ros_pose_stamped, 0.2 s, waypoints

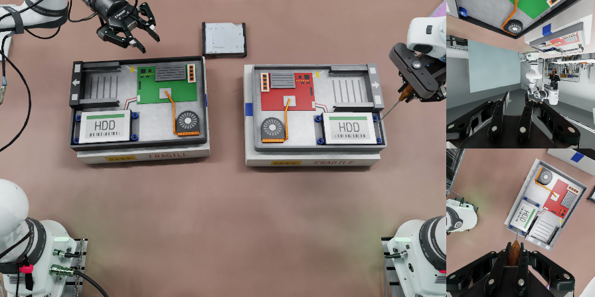R 332 -423 293, 2 0 -100, 88 48 1, 24. L 455 203 328, -71 -70 -4, 71 -71 -1, 40. Camera -95 19 1042, 35 0 -94, 0 -100 0
right_pose: {position: {x: 0.3320, y: -0.4231, z: 0.2925}, orientation: {x: 0.509, y: 0.861, z: 0.002, w: 0.007}}
right_gripper: {position: 0.0236}
left_pose: {position: {x: 0.4553, y: 0.2034, z: 0.3279}, orientation: {x: 0.666, y: 0.277, z: -0.641, w: 0.263}}
left_gripper: {position: 0.0401}

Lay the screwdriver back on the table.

right_pose: {position: {x: 0.3613, y: -0.4112, z: 0.2903}, orientation: {x: 0.570, y: 0.822, z: -0.003, w: 0.001}}
right_gripper: {position: 0.0000}
left_pose: {position: {x: 0.4554, y: 0.2032, z: 0.3281}, orientation: {x: 0.667, y: 0.277, z: -0.640, w: 0.262}}
left_gripper: {position: 0.0395}
